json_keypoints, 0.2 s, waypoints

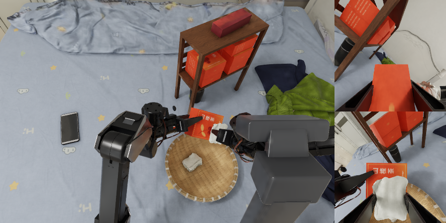R 317 -14 227, 63 32 -71, -3 -91 -42, 42. L 395 59 204, 38 -91 -16, -61 -37 70, 49. Camera 0 194 876, 53 -4 -85, -4 -100 2
{"right": {"points": [241.9, -52.3, 312.1, 318.1, 13.7, 240.0, 316.5, -42.7, 213.7]}, "left": {"points": [350.0, 168.5, 223.1, 374.1, 46.1, 228.3, 416.3, 71.7, 180.4]}}

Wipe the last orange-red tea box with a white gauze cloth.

{"right": {"points": [245.1, -50.5, 311.6, 321.2, -3.3, 231.0, 320.7, -21.4, 222.4]}, "left": {"points": [344.9, 165.3, 225.1, 379.2, 49.8, 217.6, 395.5, 58.7, 199.5]}}
